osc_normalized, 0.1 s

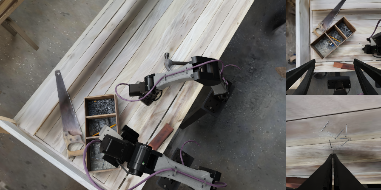R 301 -7 31, 1 2 -100, -10 -100 -2, 1. L 277 270 314, 48 -1 -88, -1 -100 0, 90. Camera 162 256 1169, 15 -22 -96, -84 -55 0

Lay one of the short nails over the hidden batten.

[0.000, 0.000, 0.002, 0.000, 0.000, 0.000, 1.00, 0.000, 0.000, 0.000, 0.000, 0.000, 0.000, -1.00]
